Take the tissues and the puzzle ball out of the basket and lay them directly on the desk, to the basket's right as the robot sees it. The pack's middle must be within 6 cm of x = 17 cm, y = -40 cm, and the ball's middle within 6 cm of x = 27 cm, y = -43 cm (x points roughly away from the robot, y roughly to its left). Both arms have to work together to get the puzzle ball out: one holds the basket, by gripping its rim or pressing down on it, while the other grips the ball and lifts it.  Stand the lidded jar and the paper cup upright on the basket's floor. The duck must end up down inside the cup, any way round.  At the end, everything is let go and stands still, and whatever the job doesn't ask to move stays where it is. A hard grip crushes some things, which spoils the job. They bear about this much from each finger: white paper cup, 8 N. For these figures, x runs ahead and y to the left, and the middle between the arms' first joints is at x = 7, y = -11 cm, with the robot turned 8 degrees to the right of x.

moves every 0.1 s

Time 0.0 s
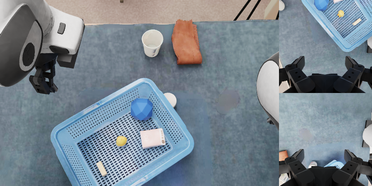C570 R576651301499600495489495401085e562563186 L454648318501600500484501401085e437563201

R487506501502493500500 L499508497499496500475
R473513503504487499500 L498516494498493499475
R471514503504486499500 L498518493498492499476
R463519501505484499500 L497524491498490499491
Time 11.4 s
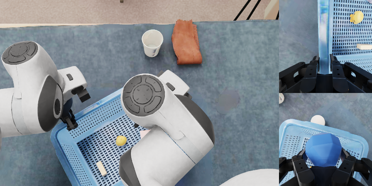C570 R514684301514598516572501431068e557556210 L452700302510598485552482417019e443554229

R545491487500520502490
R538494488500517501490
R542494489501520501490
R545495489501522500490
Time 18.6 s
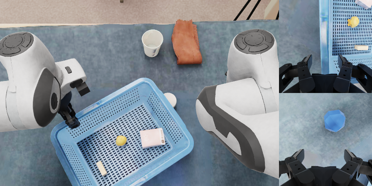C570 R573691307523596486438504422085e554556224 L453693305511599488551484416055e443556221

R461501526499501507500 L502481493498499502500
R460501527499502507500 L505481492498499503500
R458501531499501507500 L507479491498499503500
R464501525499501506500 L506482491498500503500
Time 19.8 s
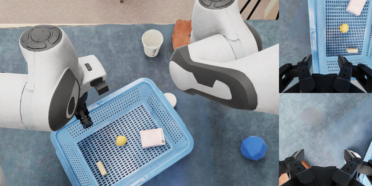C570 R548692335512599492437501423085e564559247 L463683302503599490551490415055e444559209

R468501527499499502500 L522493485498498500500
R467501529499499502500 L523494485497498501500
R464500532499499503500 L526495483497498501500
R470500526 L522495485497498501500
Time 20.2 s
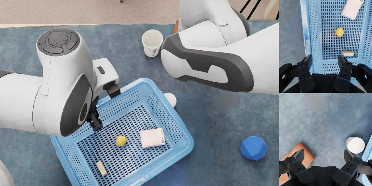C570 R541692343509599494437501423085e567562254 L468683301501600490551491415055e443560208

R469500527499499502500 L523497484497498501500
R469501529500499502500 L524499484497498501500
R466500533 L526501483497497501500
R471500526499498501500 L522502485497497501500
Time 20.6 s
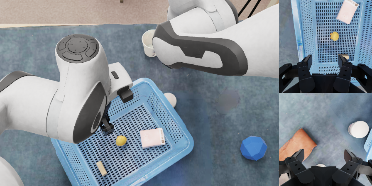C570 R532692353505600496437500423085e568567263 L476683298499600491551493414055e443560207

R470502528499498501500 L522506486497498501500
R469503530500498501500 L523510487497498501500e509497509
R466503533500499501500 L525515488497498501500e512495515
R470503526 L521514489497498501500
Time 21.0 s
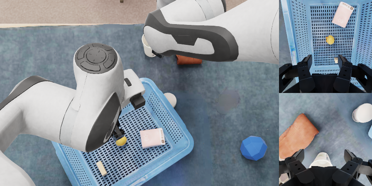C570 R524692362503600498437500422085e568572270 L481685295497600492551495414055e444560207

R470507527499499501500 L519520491496497502500
R471511527500498501500 L517523492496497501500
R472513527 L516525492496497501500
R473512524500498501500 L515525492495497501500
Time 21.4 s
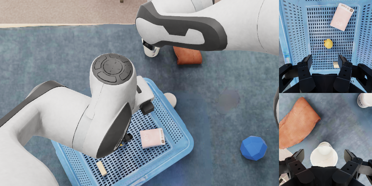C570 R517696370500600499437500422085e567578277 L485690294494600494551498414055e447558212

R478508517 L511519492495497500500
R484505509 L509518494495497500500
R489503504 L506518495496497501500
R492501500 L505518496496497501500
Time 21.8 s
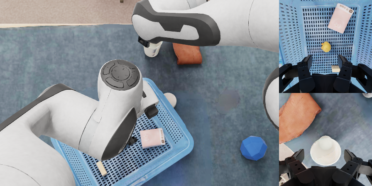C570 R514699374498600499437498422085e567582282 L487694293494600493551497414055e449557218

R493500499 L503518496496497501500
R493499499 L501517497496497501500
R492499499 L500515498496497502500
R492499499 L500515498497498502500
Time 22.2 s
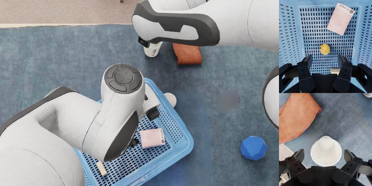C570 R514700374498600499437498422085e566582282 L488698293494600493551497414055e451556223

R491500499 L499514498497498502500
R492500499 L499512498497498502500
R492499499 L498509498497498502500
R492498499 L497507499497498502500
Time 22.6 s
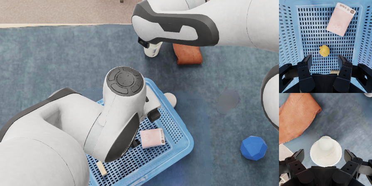C570 R514700374499600499437498422085e566583282 L489700293494600493552497414055e452555226

R492497499 L497505499497498502500
R492497499 L497504499497498502500
R493497498 L497504499497499502500
R496497498 L497504499497499502500
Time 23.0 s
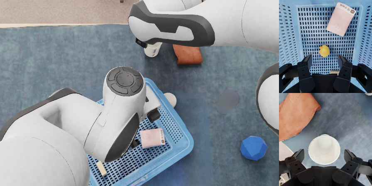C570 R512700374500600499438499422085e565583282 L489701293494600492552497414055e452555227

R499498498 L497504499497499502500
R502498499 L498504499497498502500
R503499499 L498504499497498502500
R503499498 L498503499497498502500
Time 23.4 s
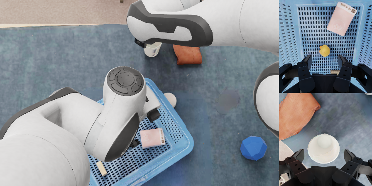C570 R512700374500600499438500421085e564583283 L488701293493599492552497415055e452555227

R502499498 L499503499497499502500
R502499498 L499502499498499502500
R502499498 L499502498
R502498498 L499502498
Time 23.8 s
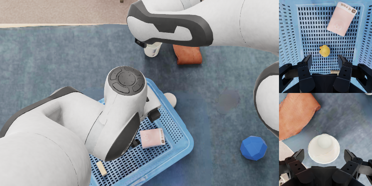C570 R512700374500600499438500421085e564583283 L489701293493599492552497415055e452555228

R502498498 L498502498
R501498498 L498502499
R501498498 L498502499
R501498498 L498502499
R501498498 L498502499
R501498498 L498502499
R501498498 L499502498
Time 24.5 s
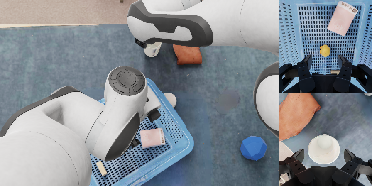C570 R512700374500600499438499421085e564583283 L488701293492599492552497415055e453555228

R501498499 L499501498
R501498499 L500500498
R500498499
R500498499
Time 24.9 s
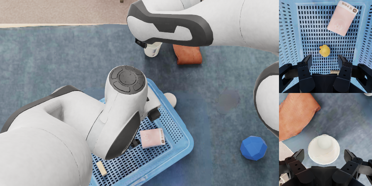C570 R512700374500600499438499422085e564583283 L488702293492599491553496415055e453555229

R500498499
R501508499 L499508499
R501517499 L498516499
R501523499 L499521500
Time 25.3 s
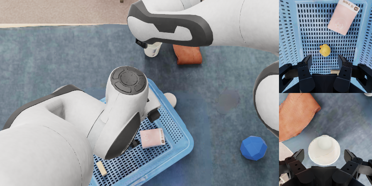C570 R513700374501600499438499422085e564583283 L488703293491599491553497415055e453555230

R500523499 L500520500
R498522501 L501519499
R497518503 L501517499
R497515504503500502500 L501514499
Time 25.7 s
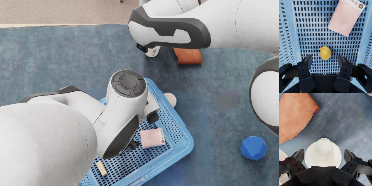C570 R513706373501600497438498421085e564585285 L487708292491599490553496415055e455555239

R497513504503500502500 L501513500
R498513504 L500512500
R498513502 L500512500
R498514502 L499512499
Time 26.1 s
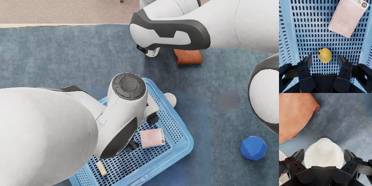C570 R513708374500600498438498421085e564586285 L487711292491599490553496415055e455556244

R498512502 L500509499
R497509502 L500506499
R497507502 L500503500
R497505502
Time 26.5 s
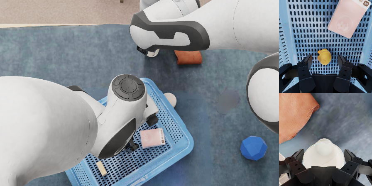C570 R513710373500600497438498421085e564587286 L487713292491599489553495415055e455556248

R498505503
R498505503
R498505503
R498505503
R498505503 L498501499
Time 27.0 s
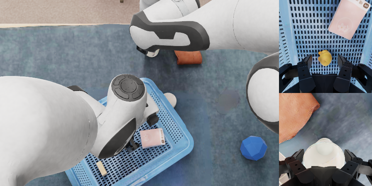C570 R513710374500600498438499421085e564587286 L488713292492599490553496415055e455556248

R498505501 L498501499
R499504500 L498501498
R500502499 L498502498
L498502498
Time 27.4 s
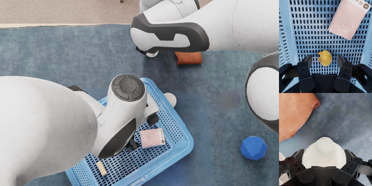C570 R513711374499600499438499421085e564588286 L488713293492599490553496415055e455556248

L497502498
L497501498
L497501498
L498501498
L498501498
L498501498
L498501498
L498501498
L498501498
L498501498
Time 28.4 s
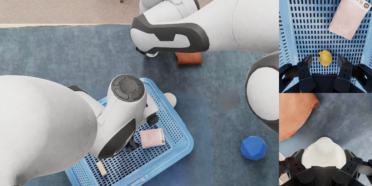C570 R512711374499600499438499421085e564588286 L488713292492599490553496415055e455556248

L498501498
hold
hold
hold
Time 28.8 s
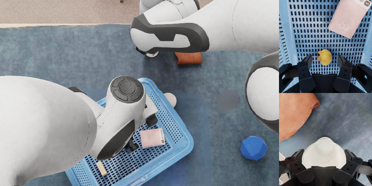C570 R512711374499600499438499421085e564588286 L487714292492599490553496415055e455556248

hold
hold
hold
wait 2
R500500500500500500480 L500499500500500499460
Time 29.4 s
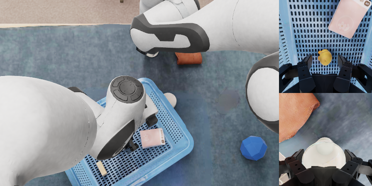C570 R513711374500600500438499421084e564588286 L487714292492599490553496415054e455556248

R500500500500500500480 L500499500500500499460
R500500500500500500480 L500499500500500500460
R500500500500500500495 L500499500499500500461
L500500500500500500500
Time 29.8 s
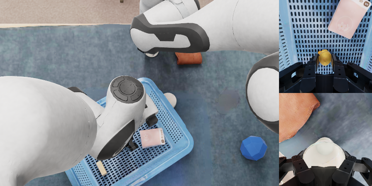C570 R513711374500600500438500421064e564588286 L487714292492599490553496415026e455556248

R500500500
hold
L500500500500500500514
R500496500 L499485500500500500474
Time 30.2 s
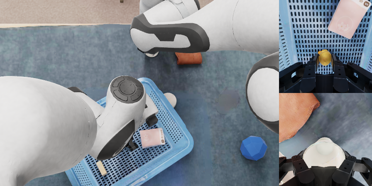C570 R513711374500600500438500421064e564587286 L487714292492599490553496415029e455556247

R500492500 L499470500500500500474
R500491500 L499466501500501500469
R500487499 L495454505502502500473
R499484498 L492447508503501499475
